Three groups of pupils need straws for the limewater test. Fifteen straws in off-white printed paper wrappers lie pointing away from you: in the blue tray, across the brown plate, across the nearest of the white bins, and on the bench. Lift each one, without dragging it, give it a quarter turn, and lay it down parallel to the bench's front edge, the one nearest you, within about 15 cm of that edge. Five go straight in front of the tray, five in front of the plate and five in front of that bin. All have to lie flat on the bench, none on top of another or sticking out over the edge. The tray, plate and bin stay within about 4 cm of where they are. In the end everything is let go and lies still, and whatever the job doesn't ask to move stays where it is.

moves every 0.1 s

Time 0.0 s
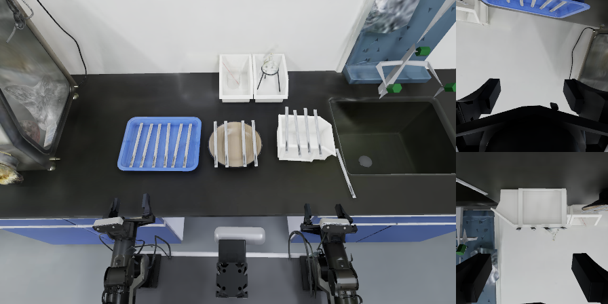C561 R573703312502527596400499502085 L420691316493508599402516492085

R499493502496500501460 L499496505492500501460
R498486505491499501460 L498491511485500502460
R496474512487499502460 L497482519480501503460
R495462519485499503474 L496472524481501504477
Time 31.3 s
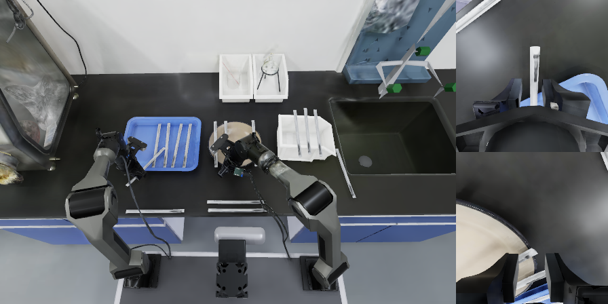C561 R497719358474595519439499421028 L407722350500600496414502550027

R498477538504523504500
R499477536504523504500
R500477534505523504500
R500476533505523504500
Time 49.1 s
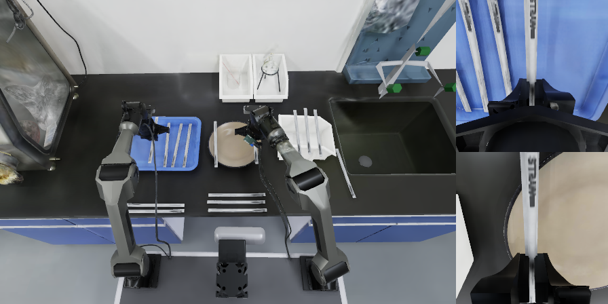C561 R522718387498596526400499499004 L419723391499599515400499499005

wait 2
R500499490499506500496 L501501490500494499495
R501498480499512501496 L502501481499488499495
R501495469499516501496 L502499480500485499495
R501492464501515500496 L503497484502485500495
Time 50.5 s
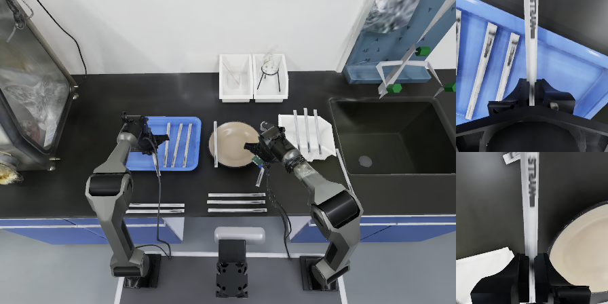C561 R532707357505597523406497535004 L420722374497599511407501463005

R519501483500508498496 L502501492501493501495
R522503483499509498496 L502501492501493501495
R527505480498510497496 L502502490501491501495
R533505475498512497496 L502503486500489500495
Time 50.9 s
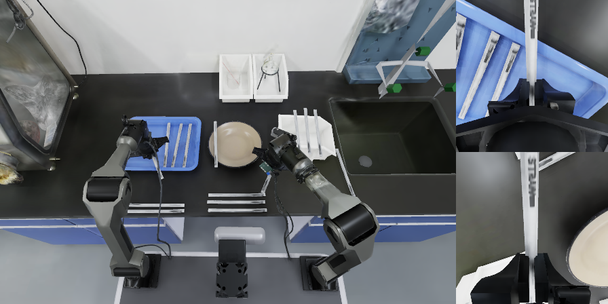C561 R538704349507597524410495544004 L421721370495599510412501453005

R526506483498509497496 L502503491500492500495
R527508483498509496496 L502503491500492500495
R531510480497510496496 L502504489500491501495
R535511476496512496496 L502504486500490501495
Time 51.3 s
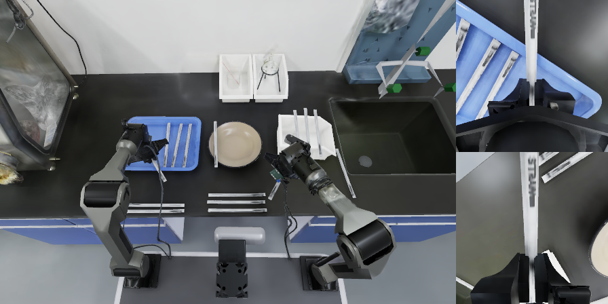C561 R546702341508597524416494553004 L421721365495599510417501444005

R537513475496514496496 L502505484500489500495
R538515474495515496496 L502505482500488500495
R533516478495513496496 L501506485500489500495
R534520478494513496496 L502506484499488500495
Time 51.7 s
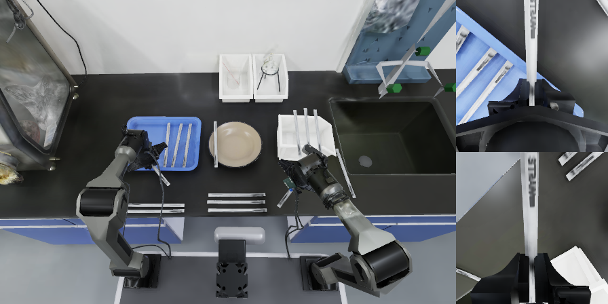C561 R556702333511597523425493565004 L422721359494599509426502432005

R535524478494515496496 L502507481499486500495
R528523484494512496496 L502507485499489501495
R526526486494513496496 L502508483499488501495
R527530487495515496496 L502508480498487501495
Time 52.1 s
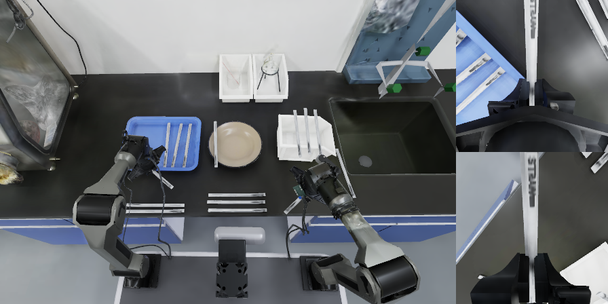C561 R564706326514597519435495576004 L423720353493599508437502422005

R527536486495517496496 L502510476498484500495
R525538487495518497496 L502511475498483500495
R521539491495518497496 L502513475497483500495
R518539493495518497496 L502514475497483500495
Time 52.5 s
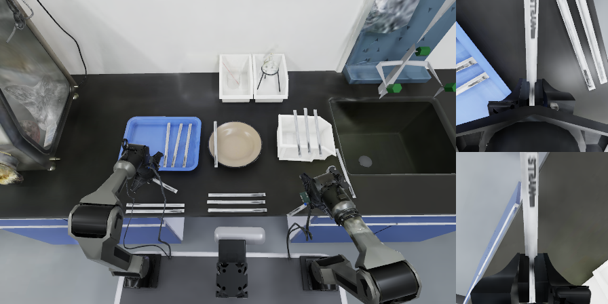C561 R571714321517597516452494588004 L424721344492599506454502411005

R515539494494518497496 L502517475497483500495
R513541494493518497496 L502519475497483500495
R511540494492518497496 L502522479497483500495
R510539494492518498496 L501523481496482501495
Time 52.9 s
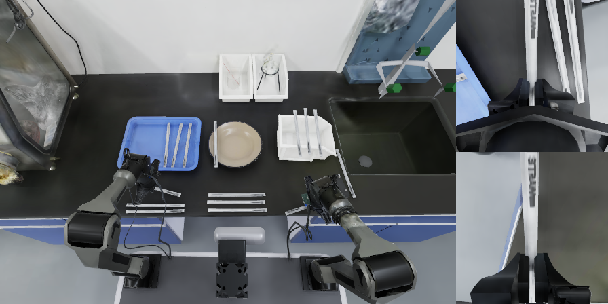C561 R573722320519598512472494596004 L424724336492600505474503404005

R508537494492518498496 L501525486496482501495
R507535494492518497496 L500525489496484500495
R507528494492513497496 L499521492496489500495
R507526493492511497496 L499522493495491501495
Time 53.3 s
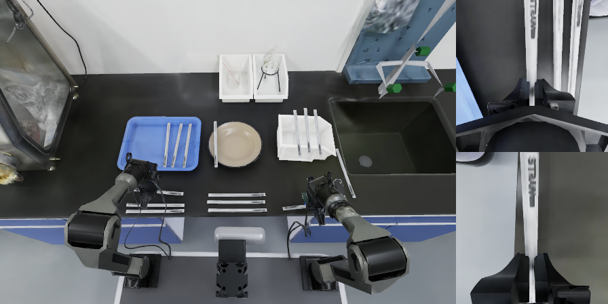C561 R574728321519598508490493599004 L425728334492600505491505401005

R507525492491509497496 L499523494494491501495
R507526491491509497496 L499523494494491501495
R507523490491507497496 L499520494494494501495
R506523490491504497496 L499520494494497501495
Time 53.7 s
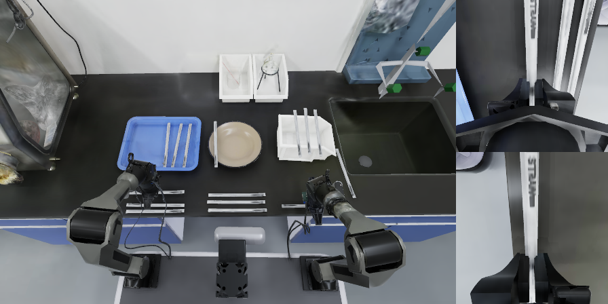C561 R574730322519598507499493600004 L425731334492600504501504400005

R506523490491501496496 L498521494494500501495
R506524489491500496496 L498522493494501501495
R507522489491500496496 L498520493494501501495
R506520489491499497496 L498517493495501501495
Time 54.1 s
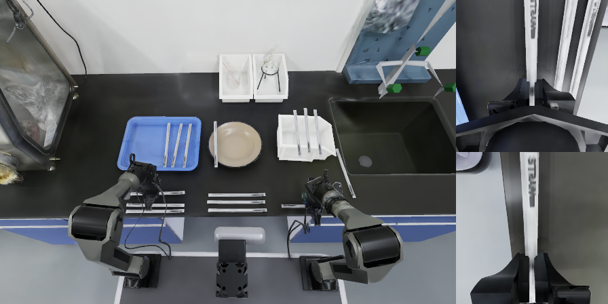C561 R574733322519598507500493600004 L425733334493600504501504400005

R506517489491499497496 L498514493495501501495
R506516489491499496496 L498513493494501502495
R506516488491500496496 L498513494494501502495
R506516488491499496496 L498512494494501501495
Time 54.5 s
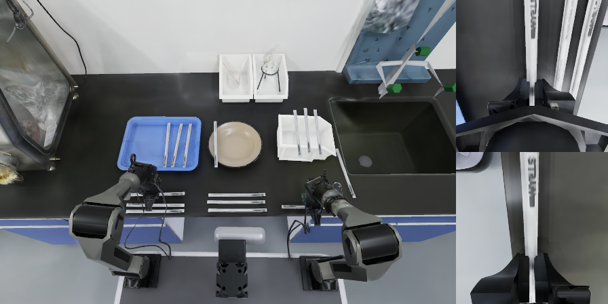C561 R574734321520598505500495600004 L425735334492600502501502400005

R505513490492499497496 L499509495495501501495
R503508493495500498496 L499505497
R501504496497500499496 L500503498
R501502497
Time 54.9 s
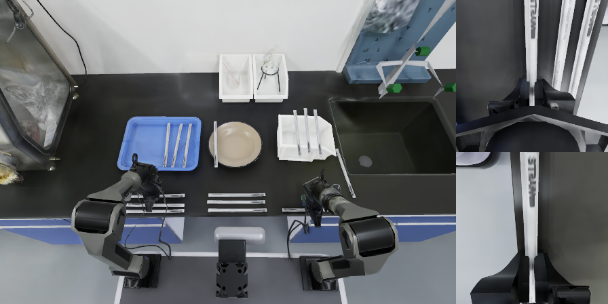C561 R575737320522598500499500600004 L425737333491600500501500400005

R500501498
hold
hold
hold
R500499499500500500514 L500499499500500500514
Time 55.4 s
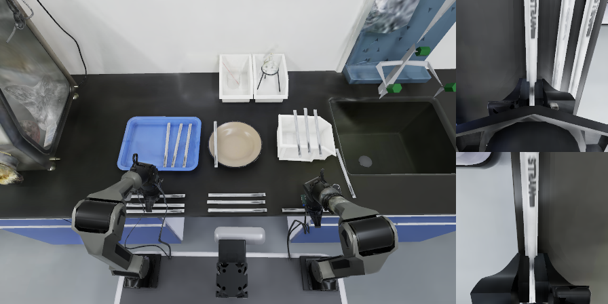C561 R575737320522598500499500600006 L425737333491600499500499400007

R501498499499500500510 L499498499500500500509
R502491500499497500506 L500489500500503500505
R502483501499494500500 L500480500501506500500
R508481507499487501500 L500470508502512501500
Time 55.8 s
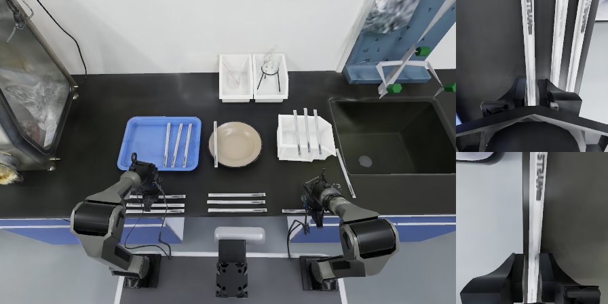C561 R576736318523597498496503600014 L425735333491600499497498400015

R514482513499483503500 L501465516502517501500
R518486516499479503514 L502468526502520501513
R519488518499477503514 L502473532502521501513
R520490518500477503506 L503479536502521501507
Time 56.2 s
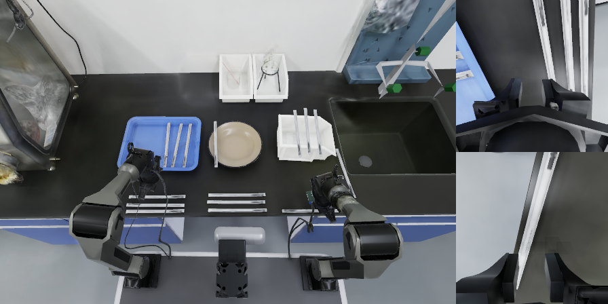C561 R582732322521598500472506596027 L425724342490599503474500403027

R520491520500477504500 L503485538501521501500
R520492521500476504500 L503488540501522501500
R520493522500476504500 L503489541502522501500
R520494523501476503500 L503490541503521500500
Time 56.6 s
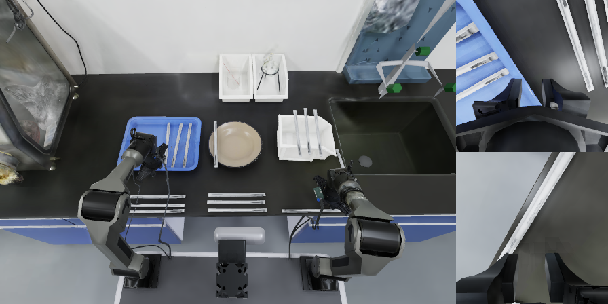C561 R588731325517599500450508586028 L426721354490599505453499412027

R520494523501476503500 L503490542503521500500
R521494524502476503500 L502490540503521500500
R521493524502476504500 L501489539504521500500
R521493524502477503500 L501489536504520500500
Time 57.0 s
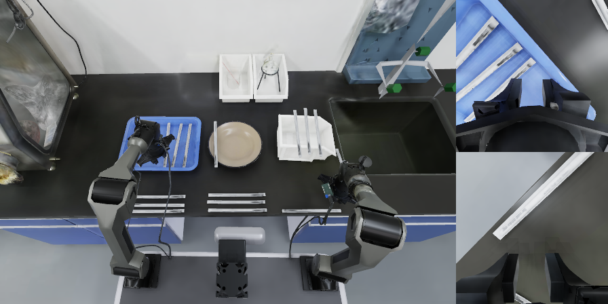C561 R596731329513599501428509569028 L428721367491599507432499427027

R521492524502477503500 L500488534505520500500
R522492523502477503500 L500487532505520500500
R522491523502477503500 L500487531505521500500
R521491522502477503500 L500486529506521500500
